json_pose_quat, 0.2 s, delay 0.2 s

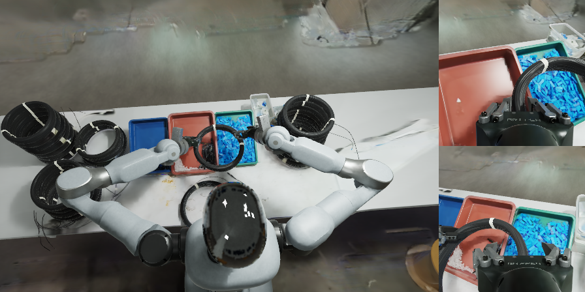R 540 -106 311, 61 37 -70, 37 -91 -17, 82. L 558 101 231, 59 -40 -70, -41 -90 17, 30. Camera -117 31 1371, 48 -2 -88, -8 -100 -2
{"right": {"position": [0.540, -0.106, 0.311], "rotation": [0.149, -0.910, -0.144, -0.360], "gripper": 0.082}, "left": {"position": [0.558, 0.101, 0.231], "rotation": [0.155, 0.908, -0.164, 0.353], "gripper": 0.030}}

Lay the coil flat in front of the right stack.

{"right": {"position": [0.541, -0.106, 0.305], "rotation": [0.145, -0.910, -0.145, -0.360], "gripper": 0.072}, "left": {"position": [0.559, 0.100, 0.234], "rotation": [0.157, 0.907, -0.163, 0.355], "gripper": 0.000}}
